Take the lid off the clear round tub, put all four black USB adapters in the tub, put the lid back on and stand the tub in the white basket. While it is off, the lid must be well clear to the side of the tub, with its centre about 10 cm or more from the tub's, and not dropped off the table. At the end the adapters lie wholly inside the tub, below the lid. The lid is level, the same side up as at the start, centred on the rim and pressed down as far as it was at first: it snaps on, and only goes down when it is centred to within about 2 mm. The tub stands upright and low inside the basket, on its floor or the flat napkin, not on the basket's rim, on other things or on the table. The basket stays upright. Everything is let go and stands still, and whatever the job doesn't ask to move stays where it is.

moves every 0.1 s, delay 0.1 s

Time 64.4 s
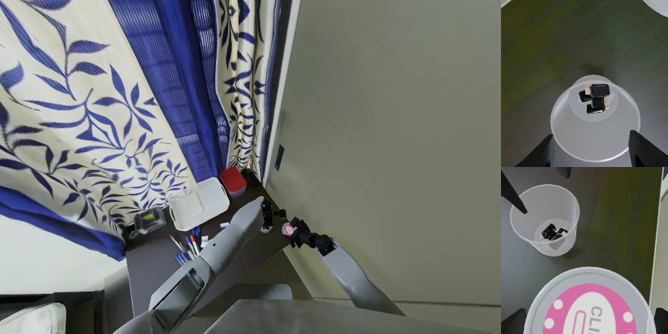C553 R550724316450570551571499570083e608644193 L522724328526597504503504400070e449650237 E500553

L477507481501491485520
R495501502 L479507480501490485508
R490502504 L480505482502490485500
R479504510 L484503485502492486500
R469506514 L485503486502493487500
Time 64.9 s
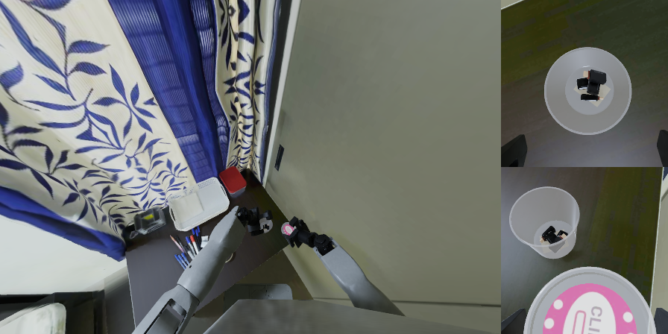C553 R547725317451571551571499570083e605646194 L511726323549586514521504402089e442652219 E500553

R468505515 L488503489502494490500
R468503516 L488502490502494490500
R471505515 L489502490501494490500
R473505515 L490502490501494491500
R481502512 L493503492501496495500
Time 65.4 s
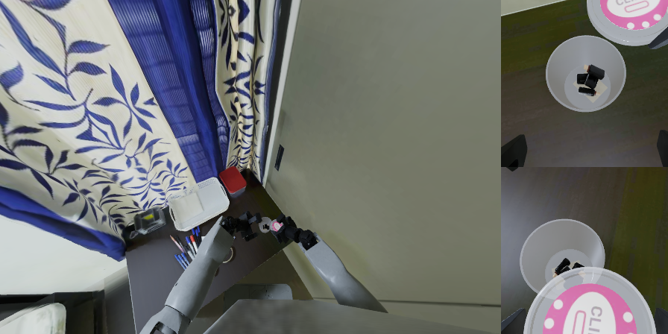C553 R532728323450570551571499570083e596649200 L505726320562575524533503406089e441652209 E500553

R483502509 L496501493501497495500
R486503507 L495499496501497494500
R488503507 L495500496501497494500
R488501506 L495502496500497496500
R491501505 L498502495500498497500
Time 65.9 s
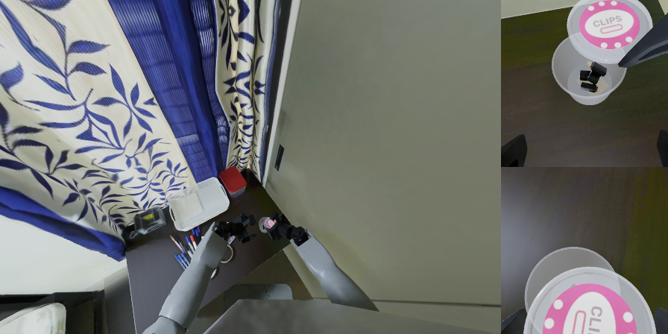C553 R525729326450570551571500570083e591651204 L502725319567569528537502407089e441652204 E500553

R493502504 L499501496500498497500
R493502504 L499501497500498497500
R492501505 L498501497500498497500
R492501505 L498501497501498497500
R495501503 L500501497
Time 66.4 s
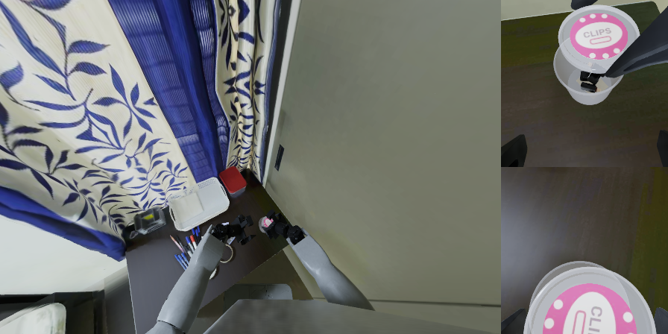C553 R522730327450570551571500570083e588652206 L501725318570565531540501408089e441652202 E500553

R498500502 L501503496
L502502498
L502501499
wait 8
R498502500
R496504500
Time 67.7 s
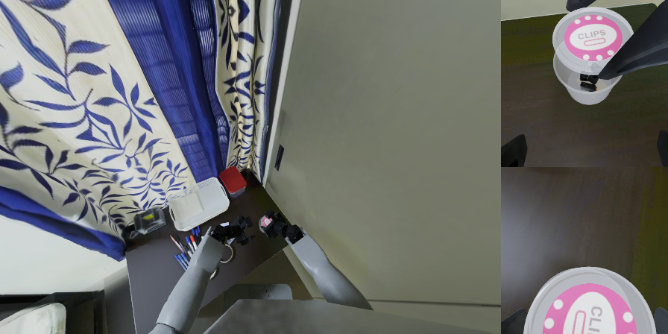C553 R522730328450570551571499570083e587652207 L501725317570564532541501409089e441652201 E500553

R494505500
R494504500
R496505501
R498506501
R500507501
